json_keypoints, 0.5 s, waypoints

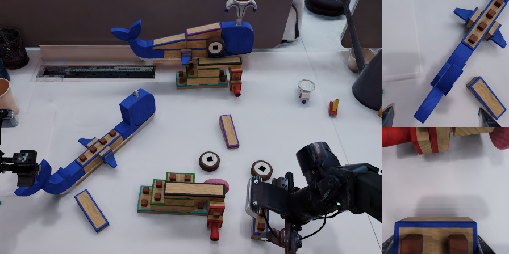R 304 -160 43, 10 49 -87, 99 -16 3, 63. L 345 329 171, 54 -9 -84, -4 -100 8, 72. Camera 6 2 707, 64 0 -77, 1 -100 1
{"right": {"points": [291.6, -217.9, 147.3, 262.8, -153.1, 41.9, 344.7, -166.3, 44.1]}, "left": {"points": [280.2, 340.0, 271.7, 342.6, 282.9, 174.8, 346.6, 375.0, 167.2]}}

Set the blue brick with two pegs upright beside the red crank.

{"right": {"points": [288.7, -218.6, 143.4, 263.6, -154.0, 39.4, 332.8, -165.2, 39.3]}, "left": {"points": [271.5, 349.3, 267.0, 336.3, 298.2, 168.5, 342.4, 389.8, 167.7]}}
